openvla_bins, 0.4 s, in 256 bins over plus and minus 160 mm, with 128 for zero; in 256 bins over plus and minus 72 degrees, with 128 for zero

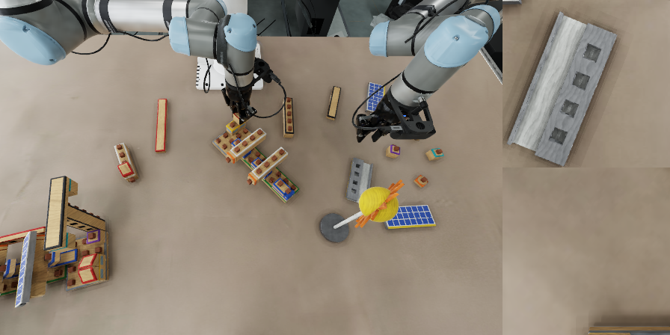R -42 -167 777, -5 43 90, 67 68 -29, 32. L 333 -85 665, -5 44 90, -100 2 -7, 43. Camera 697, 5 -43 -90

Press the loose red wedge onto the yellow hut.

127 128 129 128 128 128 2 128 128 128 128 128 128 123
